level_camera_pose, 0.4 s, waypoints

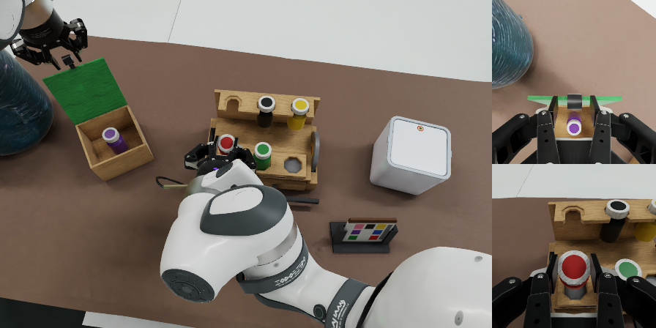R -33 581 321, 9 50 86, 99 1 -11, 38. L -383 532 498, -13 97 23, 88 0 48, 45. Camera 777, 1 91 42, 100 -1 0
R492645330509550586599501489038 L404633374487597523588500548045

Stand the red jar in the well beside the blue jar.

R492647330509550586599501489000 L404633374487597522588501548044
